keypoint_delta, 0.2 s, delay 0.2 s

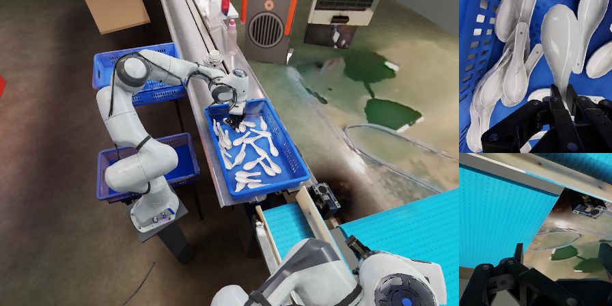R 370 646 127, 42 85 31, -59 0 80, 88. L 36 965 875, -4 100 -4, 80 6 60, 13. Camera 1051, 0 81 59, 100 0 0

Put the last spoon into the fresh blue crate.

L514536505497499497517501512
